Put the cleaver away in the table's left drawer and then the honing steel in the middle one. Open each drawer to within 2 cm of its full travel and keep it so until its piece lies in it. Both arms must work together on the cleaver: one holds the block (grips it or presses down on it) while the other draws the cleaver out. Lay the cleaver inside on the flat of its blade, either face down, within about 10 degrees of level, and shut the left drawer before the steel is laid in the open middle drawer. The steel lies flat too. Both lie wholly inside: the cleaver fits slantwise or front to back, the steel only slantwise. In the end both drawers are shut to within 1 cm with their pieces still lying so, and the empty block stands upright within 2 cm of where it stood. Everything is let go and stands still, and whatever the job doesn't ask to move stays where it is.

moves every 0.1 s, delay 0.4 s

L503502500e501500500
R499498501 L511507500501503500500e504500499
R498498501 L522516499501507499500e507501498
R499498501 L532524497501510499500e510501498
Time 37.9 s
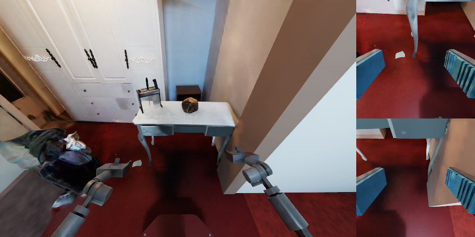C541 R596678361501568574600501498075e602638242 L412692352502567575600499498074e405641231 E500539

L540529494502511499500e512501497
L545531490503512498500e513501496
L549532486504513498500e515500496
L550531482505512497500e516500496
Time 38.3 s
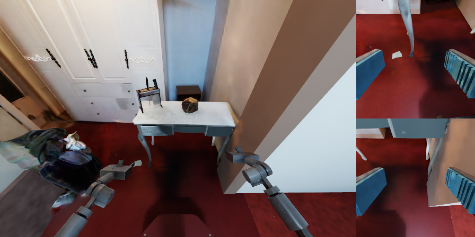C541 R596678361501568574600501498075e602638242 L420699351510566574599500488074e407641230 E500539

L549528479505511497500e516500496
L547523477505509497500e516499496
L543519476506507497500e515499496
L537515476506505497500e514499497
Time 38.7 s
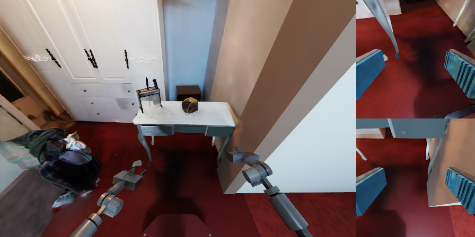C541 R596678361501568574600501498075e602638242 L441715344526562574595499468074e413642228 E500539

L531511478505504498500e513499497
L525507482505504500500e511499498
L517504487504502500500e508499499
L510501493e505499499
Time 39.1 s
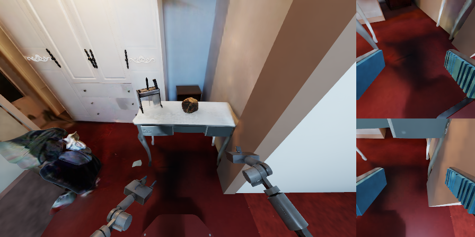C541 R596678361501568574600501498075e602638242 L459725333537555575590498457074e418641227 E500539

L505498499e503500500
L502498502
L501498502
L501497502
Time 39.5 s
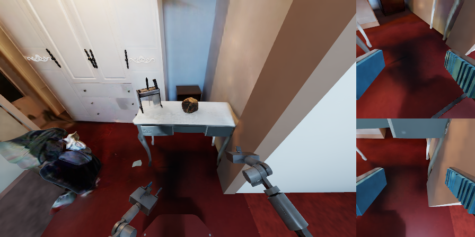C541 R596678361501568574600501498075e602638242 L466728326540552576588501453074e421641226 E500539

L501497502
L501498502
L501498502
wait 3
R500501500e500500500
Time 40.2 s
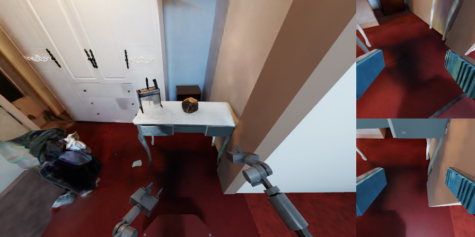C541 R596678361501568574600501498075e602638242 L467728325540551576588500453074e422641226 E500539

R502502499500501499500e501500499
R505503499500503499500e502500499
R508505498500504498500e503500498
R510506497500504497500e504500497
R511506497501504497500e506500497
R512507497501505496500e507499496
R513507496502506495500e507499496
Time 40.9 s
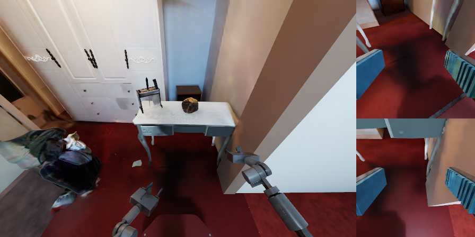C541 R598678361504568574600500494075e602638242 L467728326540551576588500453074e422641226 E500539

R513506496503506495500e507499495
R512507495503505495500e508499495
R510506495504504495500e509499494
R508505495505503495500e509499494
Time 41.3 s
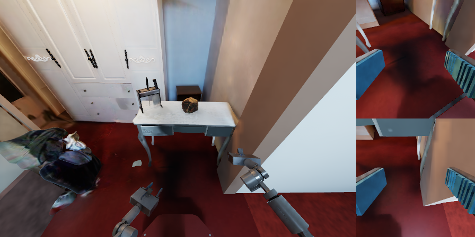C541 R604681360515565574599494485075e605638240 L467728326540551576588500453074e422641226 E500539

R506505495505502496500e509498494
R503506494506501496500e509498494
R500506493507500496500e509498493
R496507492506498497500e509498493
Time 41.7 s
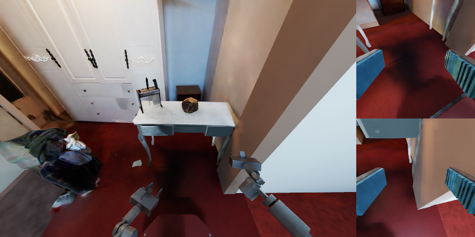C541 R608684358525559577597489477075e609637237 L467728326540551576588500453074e422641226 E500539

R492509491506497497500e509497494
R489510490506496498500e509497494
R486512488505494499500e509497493
R485514486504493500500e509497493
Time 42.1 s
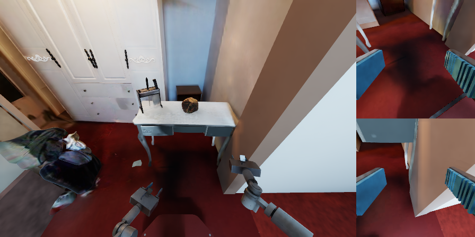C541 R608686355528550582596487476075e613637234 L467728326540551576588500453074e422641226 E500539

R483516483503493501500e509497493
R481518481502492501500e508497494
R481519479501491501500e508497493
R482520478500491502500e508497493
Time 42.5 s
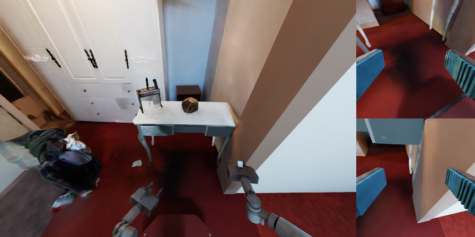C541 R603690351523543587597488481075e616636232 L467728326540551576588500453074e422641226 E500539

R483521476499491503500e507497494
R484521475498492502500e506497495
R485521476498493502500e505498496
R487519477498493503500e505498496
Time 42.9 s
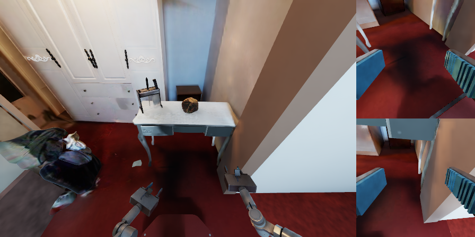C541 R593699341509541591600492494075e620634229 L467728326540551576588500453074e422641226 E500539

R490517478497494502500e505498496
R492515481497495501500e504498497
R493512484498496501500e503498498
R496509488498497501500e502499498
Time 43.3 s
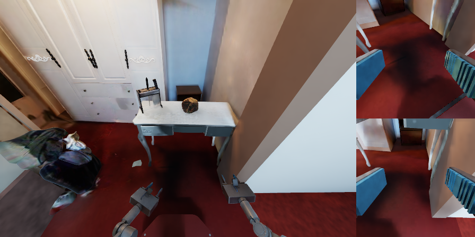C541 R586708331496543590600497505075e622633227 L467728326540551576588500453074e422641226 E500539

R498505493e501499498
R499502498e500500500
hold
hold
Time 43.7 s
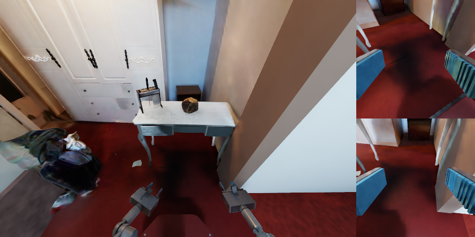C541 R583713324490546588599499511075e624632225 L467728326540551576588500453074e422641226 E500539

hold
hold
B504501501
B509503502
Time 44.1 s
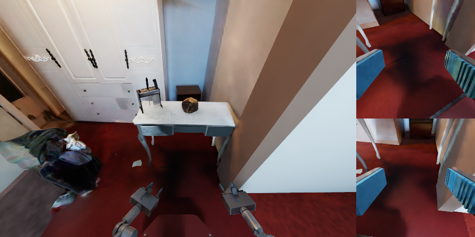C541 R583714323490547588599499512075e624632225 L467728326540551576588500453074e422641226 E500539

B514504501
B517505501
B517506501
B517506501
B517506501
B517506501
B517505502
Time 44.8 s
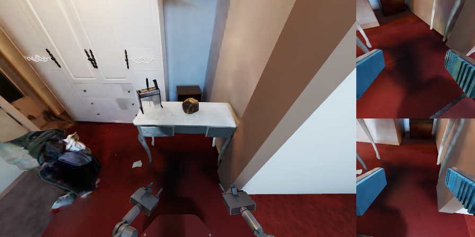C539 R579705331489547587599499513075e621623233 L463718332539551576589500454074e420632232 E500539

B517505502
B517505501
B517506501
B517506501
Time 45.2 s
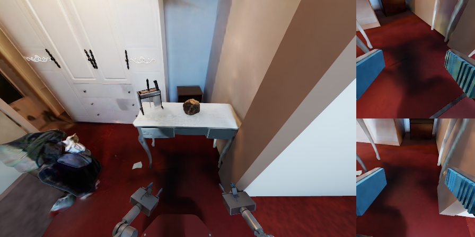C540 R586710328488547587599499514075e629628230 L470723329539551576589500454074e427637228 E500539

B518506501
B518506501
B518506501
B517506501
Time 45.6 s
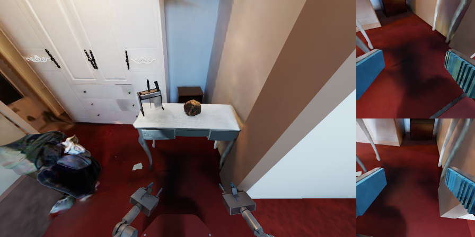C539 R581705329488547587599499514075e623623231 L465719330539551576589500454074e422632229 E500539

B517505502
B517505502
B517505501
B517506501
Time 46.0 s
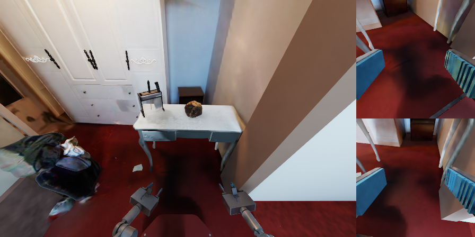C539 R582706330489547587599499513075e624625232 L466720332540551576589500454074e422633231 E500539

B517506501
B517506501
B517506501
B517506501
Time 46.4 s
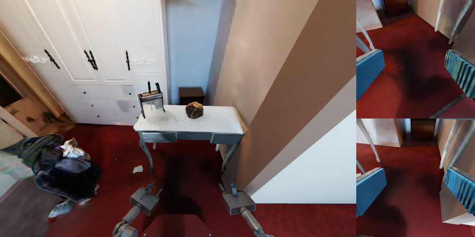C539 R581707328488547587599499514075e624625231 L465720329539551577589500454074e422634228 E500539

B517506501
B517505502
B517505501
B517505501
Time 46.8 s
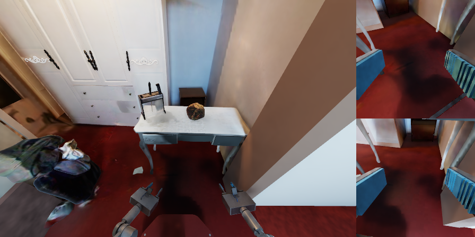C539 R576704329489547587599499513075e617622231 L460717331540551576589500454074e416631230 E500539

B517506501
B517506501
B518506501
B518506502
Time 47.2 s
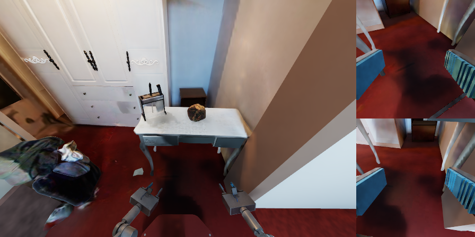C539 R582703331489547587599499513075e624621233 L466716332539551576589500454074e422630232 E500539

B518505502
B517505501
B517505501
B517506501
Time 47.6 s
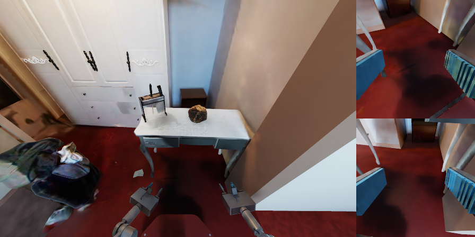C539 R581704327488547587599499513075e623622229 L464718328539551576589500454074e421631227 E500539

B517506501
B517506501
B517506501
B517506501
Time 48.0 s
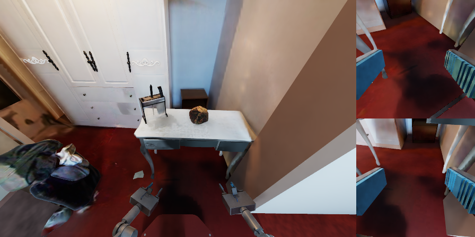C539 R582705330488547587599499514075e625623232 L466719330539551577589500455074e423632230 E500539

B517506502
B517505502
B517505501
B517505501
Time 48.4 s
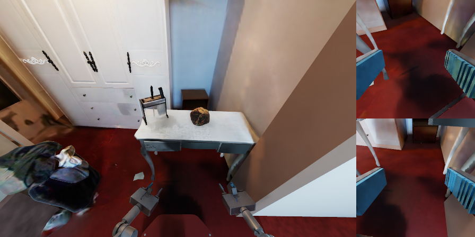C539 R579706328488547587599499514075e621625231 L463720329539551577589500454074e419633229 E500539

B517506501
B517506501
B517506501
B517506502
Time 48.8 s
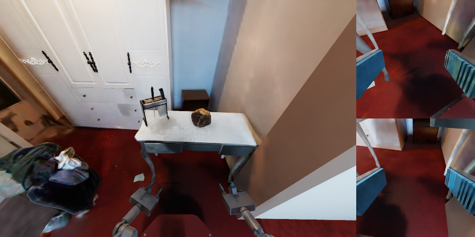C539 R578706330488547587599499514075e620625232 L461720331539551576589500454074e418633230 E500539

B518506502
B518506501
B518505501
B517505501
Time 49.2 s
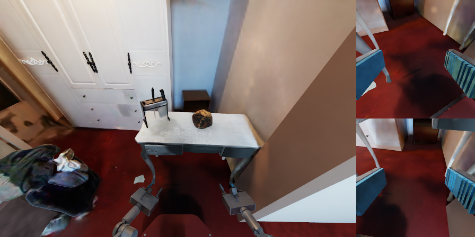C540 R580705326488547587599499514075e623623229 L463718326538551577589500455074e421632225 E500539

B517505501
B517506501
B517506502
B517506502
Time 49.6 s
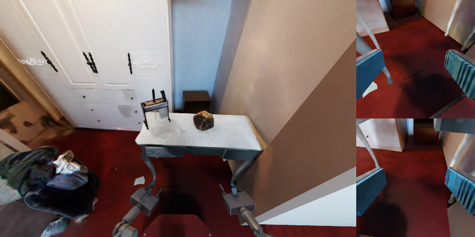C540 R580707327489547587599499513075e622626230 L464721329539551576589500454074e420634228 E500539

B517506501
B517505501
B517505501
B517505501
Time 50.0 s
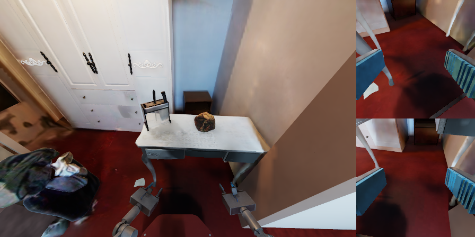C539 R580706329489547587599499513075e622624231 L464719330539551576589500454074e420633230 E500539

B517506501
B517506501
B517506501
B517506501
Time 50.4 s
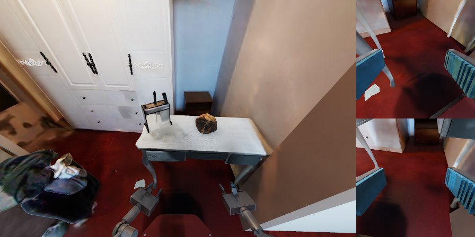C540 R582708328488547587599499514075e624627231 L465722329539551577589500455074e422635228 E500539

B517506501
B518506502
B518505502
B518505501
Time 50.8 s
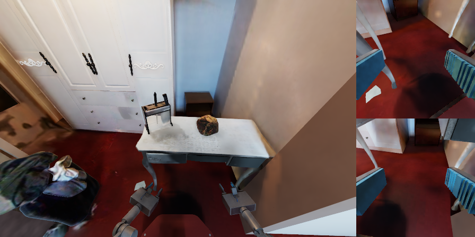C539 R580706330489547587599499513075e622624232 L464719331539551576589500454074e420633231 E500539

B517505501
B517506501
B517506501
B517506501
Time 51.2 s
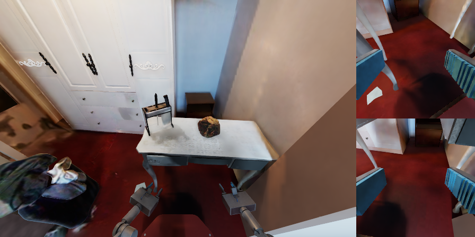C539 R580704329489547587599499513075e622622231 L464717330539551576589500454074e420631230 E500539

B517506501
B517506501
B517505502
B517505502
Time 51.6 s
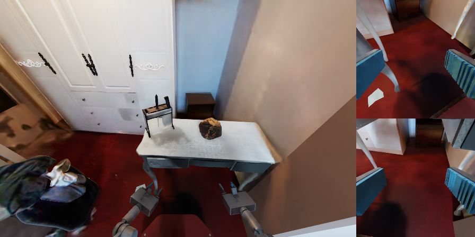C539 R579703325489547587599499513075e621621228 L463717327540551576589500454074e419630227 E500539

B517505501
B517506501
B517506501
B517506501
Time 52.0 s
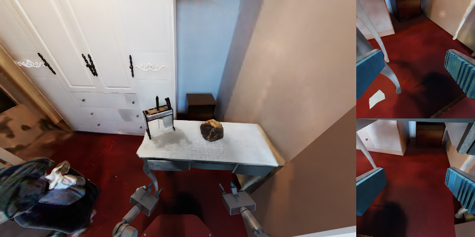C539 R577706327488547587599499514075e620625229 L461720327539551577589500455074e418633227 E500539

B518506501
B518505501
B518505501
B517505501
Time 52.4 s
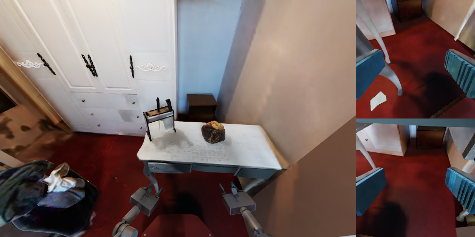C539 R582706327489547587599499513075e624624230 L465720328539551576589500454074e422633228 E500539

B512504501
B507503501
hold
hold
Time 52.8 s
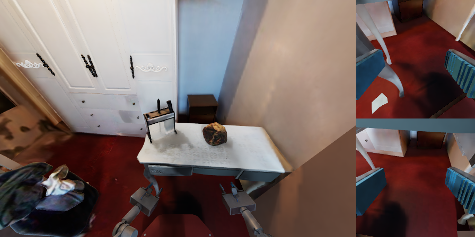C539 R579702327489547587599499513075e622620229 L463716328539551576589500454074e420629227 E500539

hold
hold
R500499505504500501460 L501499506504500497460
R499499510509500501460 L502499512508500495460
